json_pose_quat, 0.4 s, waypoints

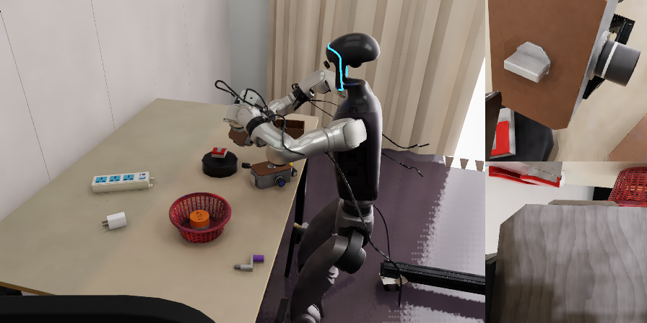R 360 -35 120, 41 86 -30, -91 39 -13, 74. L 326 28 198, 12 -83 -55, -99 -4 -15, 81. Camera -97 1120 756, 32 -80 -51, -93 -37 0
{"right": {"position": [0.360, -0.035, 0.120], "rotation": [0.520, -0.474, 0.652, 0.281], "gripper": 0.074}, "left": {"position": [0.326, 0.028, 0.198], "rotation": [0.277, 0.612, -0.634, 0.383], "gripper": 0.081}}

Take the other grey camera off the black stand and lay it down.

{"right": {"position": [0.339, -0.037, 0.125], "rotation": [0.518, -0.526, 0.598, 0.312], "gripper": 0.034}, "left": {"position": [0.299, -0.007, 0.221], "rotation": [0.308, 0.535, -0.678, 0.399], "gripper": 0.082}}
